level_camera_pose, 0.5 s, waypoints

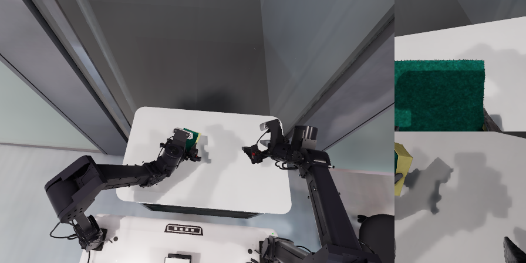R 219 686 286, -52 70 48, 84 34 42, 87. L -22 783 341, 39 51 77, 91 -10 -40, 62. Camera 876, 2 89 45, 100 -2 0
R555672322448570548584534542087 L495696335539551577591490460062

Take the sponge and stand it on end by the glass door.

R534671330430572501563561548087 L511689329574513566566498425051
